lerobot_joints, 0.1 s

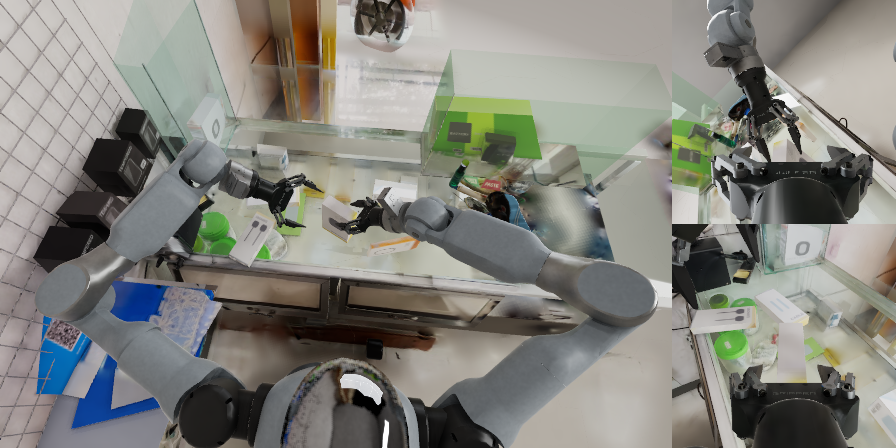R joints -123 -53 81 107 106 -22 -6, 516 25 146, 35 64 -69, 88 -48 1, 76. L joints 145 26 -116 -92 -48 -17 69, 471 101 240, 0 -83 -56, -72 38 -58, 102. Camera 43 18 1038, 44 3 -90, 9 -100 1
{"right_j1.pos": -122.7, "right_j2.pos": -53.0, "right_j3.pos": 81.1, "right_j4.pos": 107.1, "right_j5.pos": 106.2, "right_j6.pos": -21.6, "right_j7.pos": -6.5, "right_grip.pos": 75, "left_j1.pos": 144.9, "left_j2.pos": 25.7, "left_j3.pos": -116.1, "left_j4.pos": -91.9, "left_j5.pos": -47.9, "left_j6.pos": -17.3, "left_j7.pos": 69.2, "left_grip.pos": 100}

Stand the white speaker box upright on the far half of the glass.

{"right_j1.pos": -123.5, "right_j2.pos": -53.8, "right_j3.pos": 81.1, "right_j4.pos": 106.5, "right_j5.pos": 106.3, "right_j6.pos": -21.1, "right_j7.pos": -6.1, "right_grip.pos": 75, "left_j1.pos": 144.9, "left_j2.pos": 25.7, "left_j3.pos": -116.1, "left_j4.pos": -91.9, "left_j5.pos": -47.9, "left_j6.pos": -17.3, "left_j7.pos": 69.2, "left_grip.pos": 100}
